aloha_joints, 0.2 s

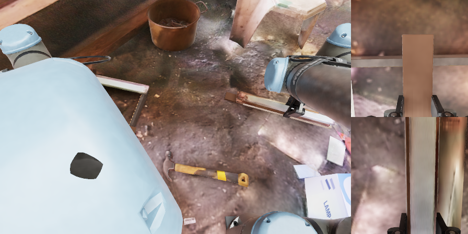R joints -96 -92 -127 -53 89 -77, 399 -410 81, 0 0 -100, 94 -33 0, 36. L joints -56 -81 -134 -57 90 -41, 362 316 96, -1 1 -100, 97 -26 -1, 36. Camera 6 1 701, 51 -2 -86, -1 -100 2
[-0.977, -1.406, -2.336, -1.000, 1.573, -0.712, 0.41, -1.680, -1.603, -2.211, -0.922, 1.552, -1.343, 0.41]

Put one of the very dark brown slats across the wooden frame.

[-0.977, -1.437, -2.364, -0.942, 1.573, -0.711, 0.27, -1.674, -1.641, -2.171, -0.924, 1.552, -1.337, 0.28]
